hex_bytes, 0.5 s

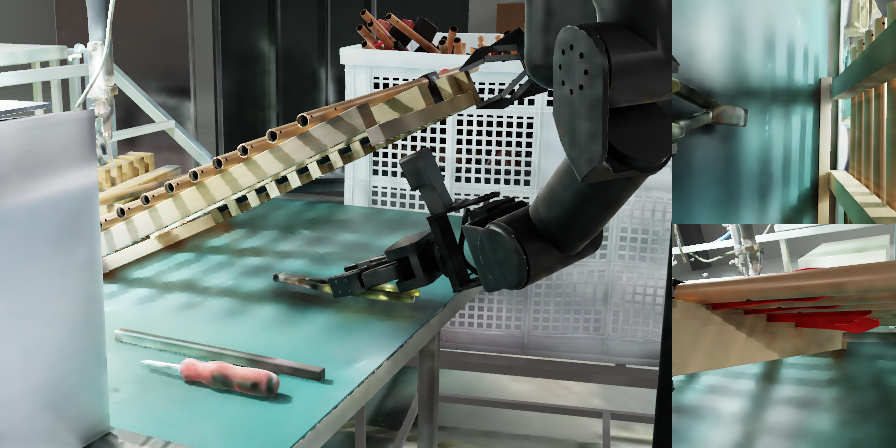R 201 159 1457, -90 43 8, 42 89 -18, 49. L 16 379 1224, -85 37 38, 40 -1 92, 42. Camera 412, 0 24 97, 100 0 0

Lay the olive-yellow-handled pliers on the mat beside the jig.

800800800800800800F1D8562CB85E793803833FFF
